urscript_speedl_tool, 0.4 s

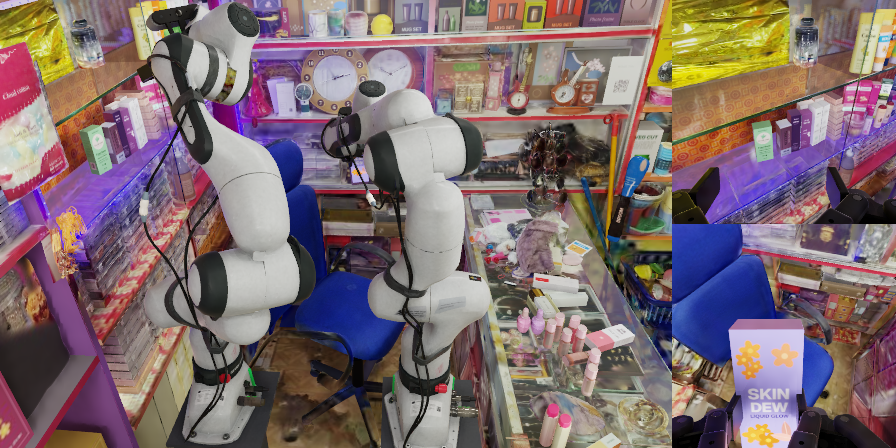R 36 683 1487, -10 83 55, 99 1 16, 45. L -422 309 1210, -71 40 58, 64 0 77, 89. Camera 1111, -2 52 86, 100 5 0

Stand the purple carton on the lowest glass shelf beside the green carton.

speedl(in_tool([0.098, -0.281, -0.040, 0.32, 0.30, -0.37]), a=5) # right
rq_move(242) # right
speedl(in_tool([0.000, 0.000, 0.000, 0.00, 0.00, 0.00]), a=5) # left
rq_move(0) # left
